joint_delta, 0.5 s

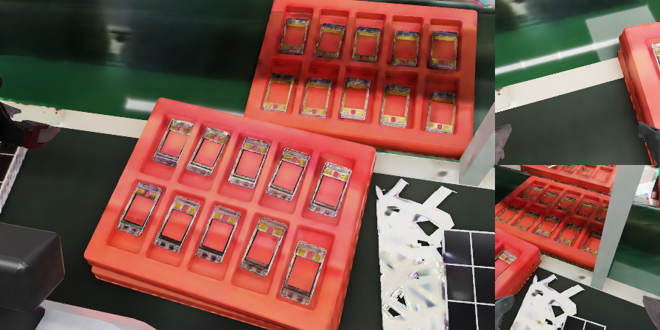R joints 9 55 -8 -128 55 30 45, 256 -413 311, 75 25 -61, 36 -93 5, 82. L joints 53 13 -29 -130 -97 30 17, 354 307 191, 54 -13 -83, -27 -96 -2, 83. Camera 30 -194 849, 41 19 -89, 21 -97 -11

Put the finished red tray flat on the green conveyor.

R320372547480487432316500
